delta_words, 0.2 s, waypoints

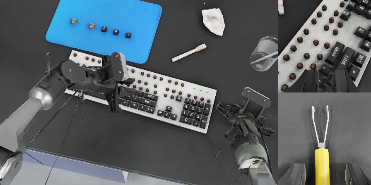R 314 974 315, 32 79 52, 86 -2 -50, 37. L -27 894 367, 71 69 14, 19 1 -98, 11. Camera 990, 0 93 36, 100 0 0

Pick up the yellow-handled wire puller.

R down 14 near 5 tipnear 1 tipleft 1 close 6 L right 10 up 5 near 11 tipnear 1 cw 3 tipright 2 close 1
